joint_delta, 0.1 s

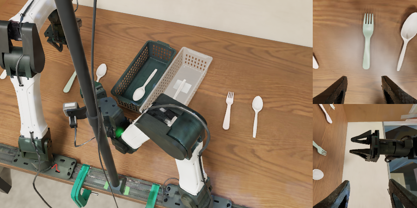R joints 71 103 37 65 22 -90, 220 165 193, 67 74 -1, 0 1 100, 48. L joints 7 118 107 -82 -3 8, 378 311 144, -5 5 -100, 0 -100 -5, 44. Camera -278 -197 977, 52 14 -84, 26 -97 0

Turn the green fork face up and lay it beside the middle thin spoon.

R500500500500500500499 L501480511492502501501
